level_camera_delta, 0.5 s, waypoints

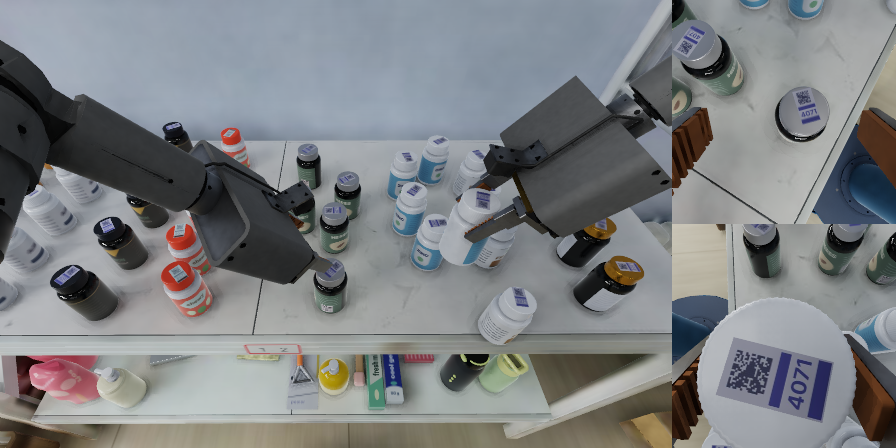R 160 272 255, -57 82 5, 8 0 100, 50. L -36 311 244, 50 81 29, 50 0 -86, 68. Base. Head 0 49. Camera 453, 0 75 66, 100 0 0

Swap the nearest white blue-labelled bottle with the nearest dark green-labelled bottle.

R498500498500500500487 L528501500500500500500 B500500500
